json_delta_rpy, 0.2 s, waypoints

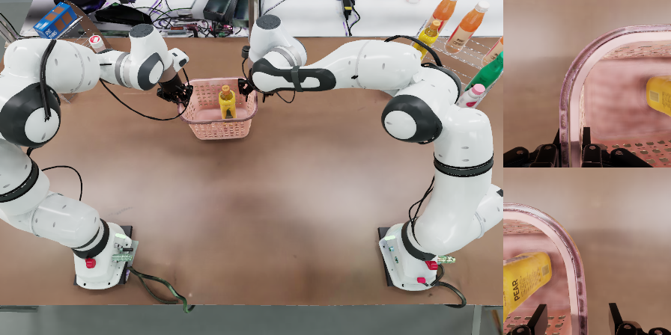R 509 2 168, -1 11 -99, 4 -99 -11, 59. L 495 278 156, 1 -12 -99, 3 -99 12, 19. Camera -233 -1 1164, 42 1 -91, 1 -100 -1

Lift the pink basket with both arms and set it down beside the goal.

{"right": {"position": {"x": 1.1, "y": 1.6, "z": -12.8}, "rotation": {"roll": 0.2, "pitch": -0.4, "yaw": 1.1}}, "left": {"position": {"x": 0.1, "y": -0.2, "z": 0.0}, "rotation": {"roll": -0.1, "pitch": 0.4, "yaw": 0.0}, "grip": 0.00}}
